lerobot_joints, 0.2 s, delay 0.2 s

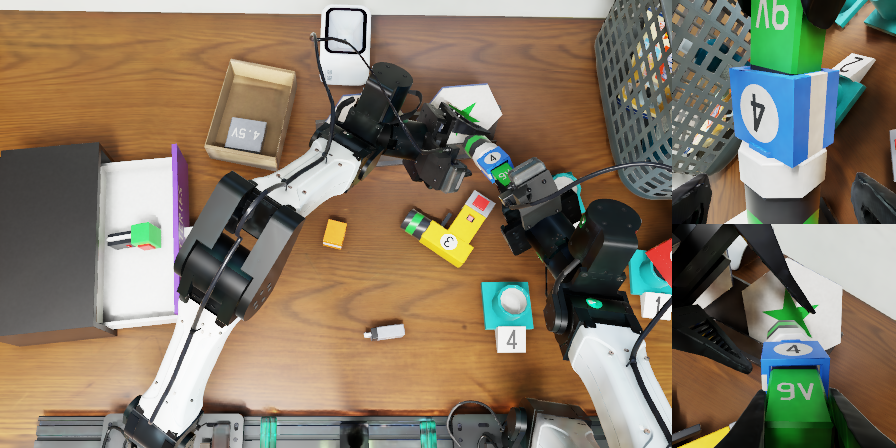R joints -8 64 25 14 -24 -31, 344 -226 171, 87 30 -39, 43 -84 34, 27. L joints -34 135 96 10 55 76, 410 -184 134, -3 -96 -29, -60 25 -76, 65. Camera 26 34 900, 33 -2 -94, 0 -100 2
{"right_j1.pos": -8.1, "right_j2.pos": 64.4, "right_j3.pos": 24.5, "right_j4.pos": 14.5, "right_j5.pos": -24.2, "right_j6.pos": -31.3, "right_grip.pos": 27, "left_j1.pos": -33.6, "left_j2.pos": 134.9, "left_j3.pos": 95.6, "left_j4.pos": 9.8, "left_j5.pos": 54.6, "left_j6.pos": 76.3, "left_grip.pos": 67}

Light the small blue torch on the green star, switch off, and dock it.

{"right_j1.pos": -8.1, "right_j2.pos": 64.4, "right_j3.pos": 24.5, "right_j4.pos": 14.5, "right_j5.pos": -24.2, "right_j6.pos": -31.3, "right_grip.pos": 0, "left_j1.pos": -35.0, "left_j2.pos": 137.0, "left_j3.pos": 98.0, "left_j4.pos": 10.5, "left_j5.pos": 53.1, "left_j6.pos": 74.9, "left_grip.pos": 67}
